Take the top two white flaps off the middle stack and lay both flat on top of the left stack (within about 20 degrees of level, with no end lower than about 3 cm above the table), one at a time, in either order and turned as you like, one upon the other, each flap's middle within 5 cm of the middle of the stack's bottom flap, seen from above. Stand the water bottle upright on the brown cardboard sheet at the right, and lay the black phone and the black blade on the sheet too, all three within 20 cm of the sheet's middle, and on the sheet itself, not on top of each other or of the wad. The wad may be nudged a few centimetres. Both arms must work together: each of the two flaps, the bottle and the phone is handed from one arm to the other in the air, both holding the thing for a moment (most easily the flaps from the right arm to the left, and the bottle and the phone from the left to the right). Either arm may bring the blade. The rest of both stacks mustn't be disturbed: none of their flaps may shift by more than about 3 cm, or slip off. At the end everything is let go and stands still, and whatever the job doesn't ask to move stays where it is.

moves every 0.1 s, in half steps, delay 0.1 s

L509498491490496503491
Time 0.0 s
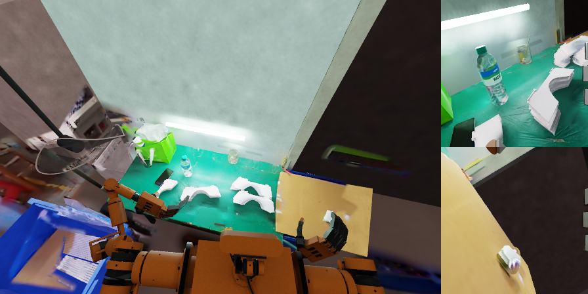C551 R637783338507538592400499508114e627780248 L420777375505533594596471505121e382762304

R504498500 L523498478480494507491
R504498500 L545490461467488512496e500498500
L562488446451480517493e498494504
L570484441447478520496
L572484441445478522493
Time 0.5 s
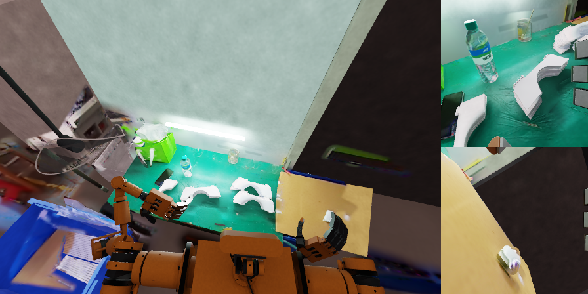C551 R636783338507538592400499508114e627780248 L428775366486560579596487526101e384762305

L574484441445478522496
L572484441445478520493e535494538
L570484441445478520500e539492535
L572484441445478522493
L572488443443478522488
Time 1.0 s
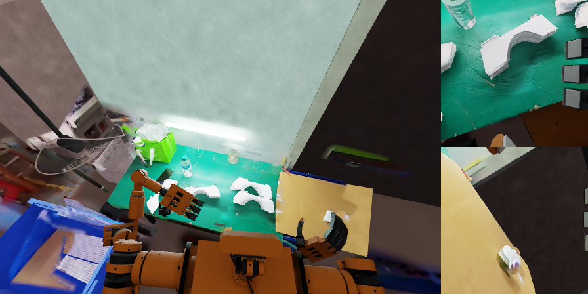C551 R636783338507538592400499508114e627780248 L447772349459586531586525544088e394762314

L570488443443476522500
L572492439443476522494
L574498439443478522493
L574514443449480520496
L574526447455482519494
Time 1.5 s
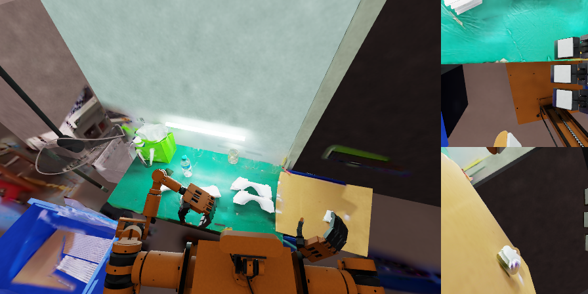C551 R636783338507538592400499508114e627780248 L466770334442578475568563538068e406763317

L563542460469488512500
L552552472482494507500
L543558481492498505500
L537562487
L529554490
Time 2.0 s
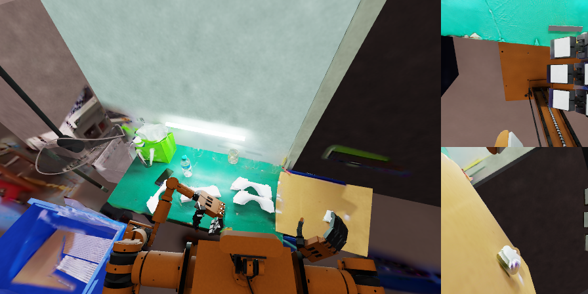C551 R636783338507538592400499508114e627780248 L480782327440566455559574531067e414768311

L523542490
L514522493
L504506496
hold
hold
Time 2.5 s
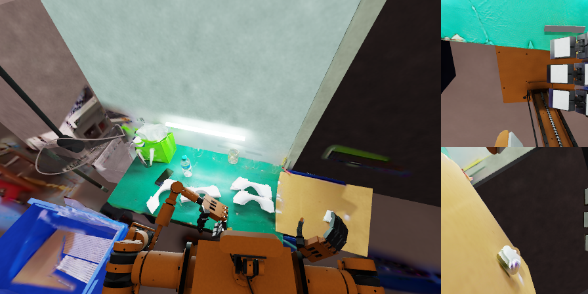C551 R636783338507538592400499508114e627780248 L484789326440566455559575530067e416770308

hold
L500514502
L500530504500504500500
L500532504
L500526504
L503516510
L503506516
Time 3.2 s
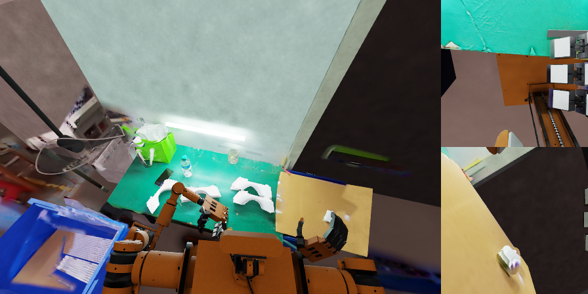C551 R636783338507538592400499508114e627780248 L485795327439566456560575529067e418769309

L500502524500510500500
L496502530500518500500
L496500532502522500500
L496500532502522500500
L496500534502524500500
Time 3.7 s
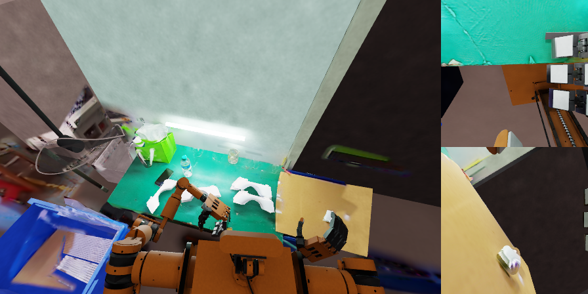C551 R636783338507538592400499508114e627780248 L484796332434565463563575520067e423764317

L496500534502526500500
L498498534502526500500
L500498532500526500500
L500498530500522500500
L500498526502520500500
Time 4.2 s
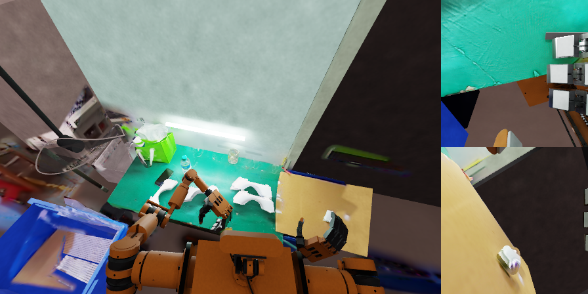C551 R636783338507538592400499508114e627780248 L484796341428565478566575506067e432753330

L494490506502512500500
L489480489
L495468488508500495500
L500458494513500491500
L513478507531502478500
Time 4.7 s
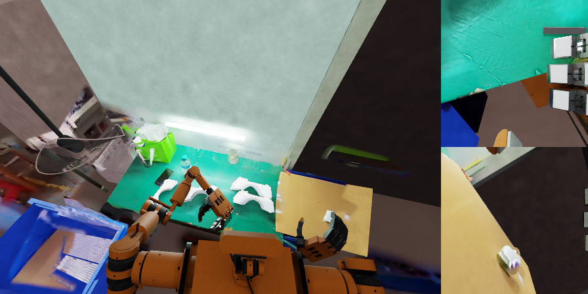C551 R636783338507538592400499508114e627780248 L483791342427567487567574506067e432751331

L521504517548502469500
L527520520558500462500
L530524522563498458500
L532534522565498455500
L532542522565500455500
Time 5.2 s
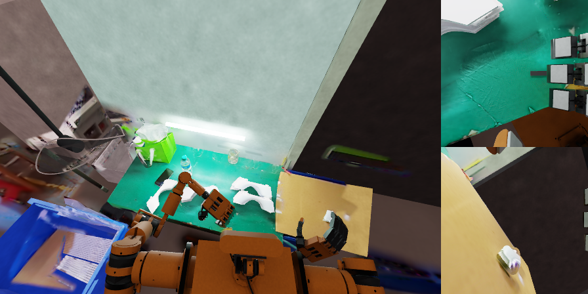C551 R636783338507538592400499508114e627780248 L489792347450584521585543531067e422762321

L527546516558500462500
L523546512552498466500e468546384
L517534507534498476500e484530413
L508522499519498487500
L504510498510500493500
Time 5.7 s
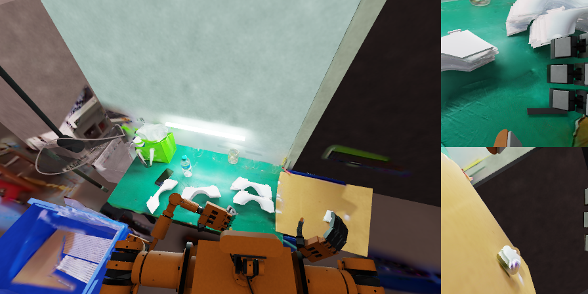C551 R636783338507538592400499508114e627780248 L496803352478574563591493540067e412775294

L502504498
hold
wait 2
L500514506
L503528514
L501530510
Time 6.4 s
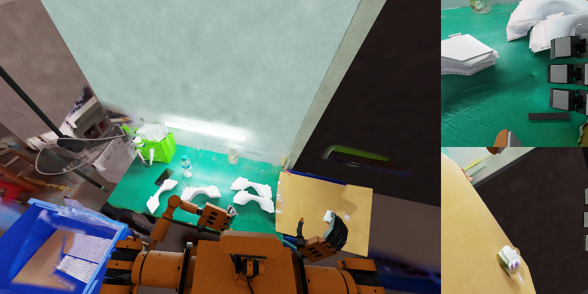C551 R636783338507538592400499508114e627780248 L497805353480573566591489540067e411775292

L498526502
L491514493498510500500
L485504485498522500500
L479502481498528502500
L500500500500500500500
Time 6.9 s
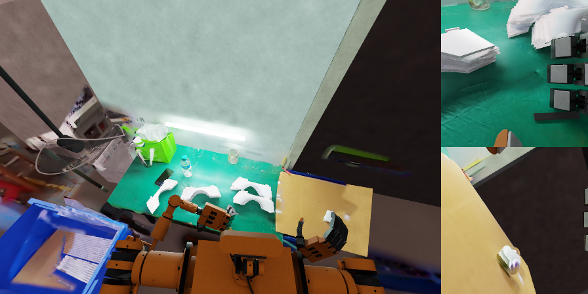C551 R636783338507538592400499508114e627780248 L496808354484572567593488535067e411775293

L500500500500500500500
L496506494500508500500
L493504492498506502500
hold
hold
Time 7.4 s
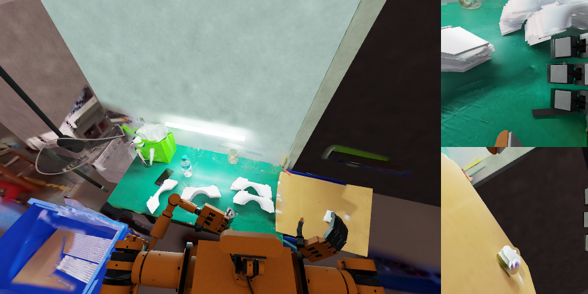C551 R636783338507538592400499508114e627780248 L495809353487573567594488532067e410774295

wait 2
L498500498500508500500
L494500498500516500500
L492500497498524502500
L490502495498528502500
L490502495498528502500
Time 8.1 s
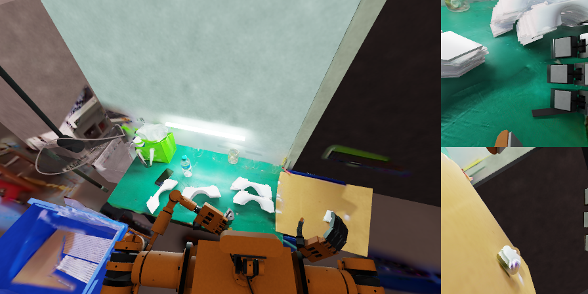C551 R636783338507538592400499508114e627780248 L494808353495572569597488519067e411772301

L490500497500528502500
L488500497498530502500
L486500497498530500500
L486500497498528500500
L486500499498528502500
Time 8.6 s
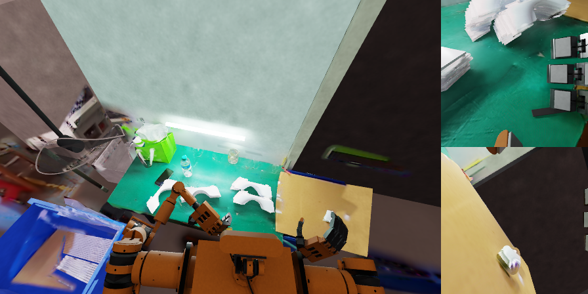C551 R636783338507538592400499508114e627780248 L492808353514572568599488492067e412766313

L488500499500524502500
L490500499500520502500
L494502498498510502500
L496502498
hold
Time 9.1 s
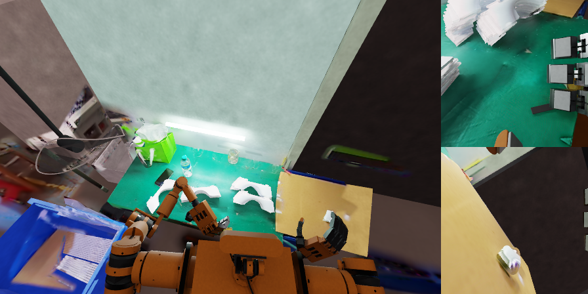C551 R636783338507538592400499508114e627780248 L491808353525571565596488476067e415761321

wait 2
L492502501500508502500
L484502501500514502500
L476500504500522502500
L474502506500526500500
L476500506498522504500
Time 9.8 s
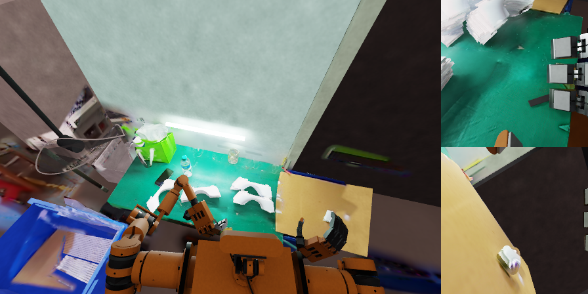C551 R636783338507538592400499508114e627780248 L488809352531571563594488467067e416759324

L500500500500500500500
L500500500500500500500
L498508496500510496500
L490502501498506502500
L508500495
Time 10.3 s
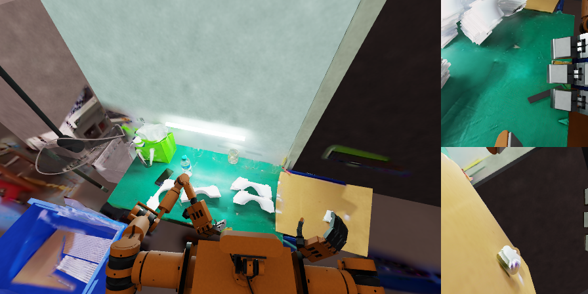C551 R636783338507538592400499508114e627780248 L487809352536572560591487461067e417757326

L510500495
L506500500
hold
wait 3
L504484500502496500500
L504470502502492500500
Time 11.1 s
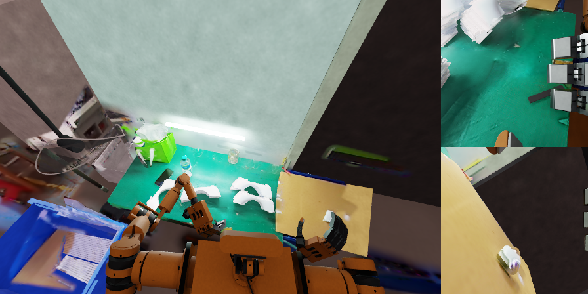C551 R636783338507538592400499508114e627780248 L487809352535572560591488461067e417757326

L516480503500472500500
L528494506500454500500
L528504504500454500500
L524508502500460500500
L512516499500478500500
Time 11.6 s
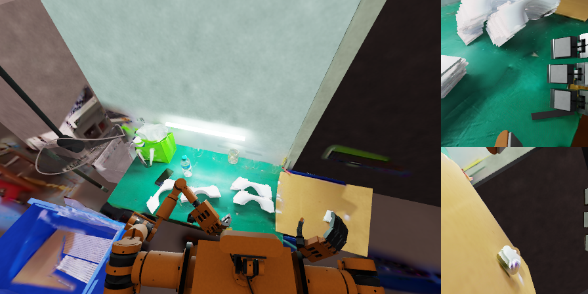C551 R636783338507538592400499508114e627780248 L493806353514572568599490490067e414764316

L502520498500494500500
L496516498
L496510498
L490506495500506500500
L483502493500512500500
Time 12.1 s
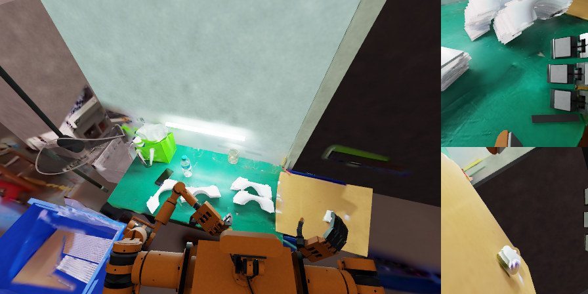C551 R636783338507538592400499508114e627780248 L494809353511571569599489496067e413767312

L478500496498518500500
L473502492498522502500
L476500496498526502500
L480500499500530502500
L486500501498530502500
